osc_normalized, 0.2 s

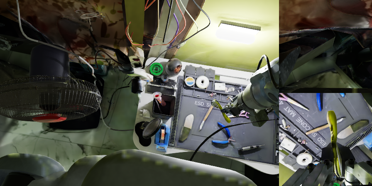R 306 -209 154, -8 18 -98, -81 56 17, 8. L 424 564 161, 50 -30 -82, -51 -86 0, 101. Camera 107 36 974, 23 5 -97, 21 -98 0

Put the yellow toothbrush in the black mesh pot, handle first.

[-0.015, 0.184, 0.041, 0.093, -0.042, 0.052, 1.00, 0.000, 0.000, 0.000, 0.000, 0.000, 0.000, -1.00]
